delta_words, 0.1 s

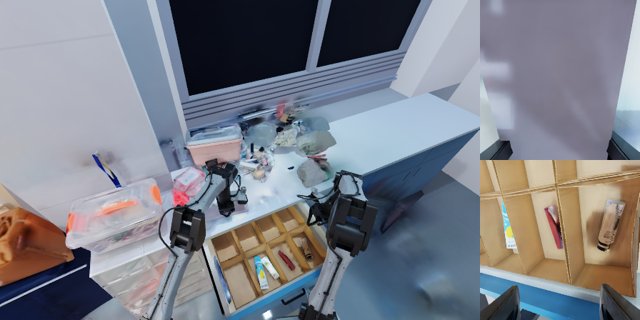R 286 824 441, -44 89 -14, 85 46 24, 56. L -86 871 538, 0 100 0, 26 0 -97, 55. Camera 886, -2 71 70, 100 2 0

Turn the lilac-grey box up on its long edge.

R right 0 open 1 L right 14 up 36 near 15 tipnear 1 ccw 5 tipright 3 close 11
